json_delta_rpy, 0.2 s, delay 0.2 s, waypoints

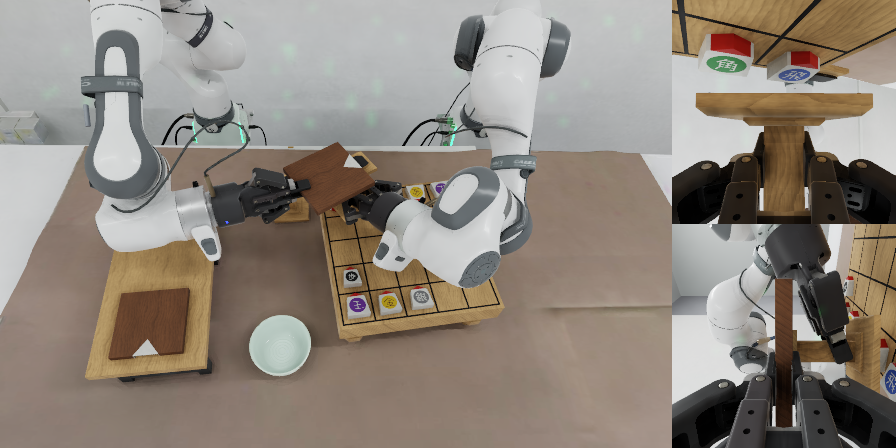R 532 -103 269, -28 96 1, -1 1 -100, 13. L 474 -12 201, -77 -52 -37, 56 -83 0, 27. Camera 1052 -54 873, -59 1 -81, 0 100 2

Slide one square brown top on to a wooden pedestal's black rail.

{"right": {"position": {"x": 0.2, "y": 0.0, "z": -0.2}, "rotation": {"roll": 0.1, "pitch": 0.1, "yaw": 0.1}, "grip": 0.37}, "left": {"position": {"x": -0.2, "y": -0.4, "z": -0.4}, "rotation": {"roll": -0.1, "pitch": 0.0, "yaw": 0.0}, "grip": 0.00}}
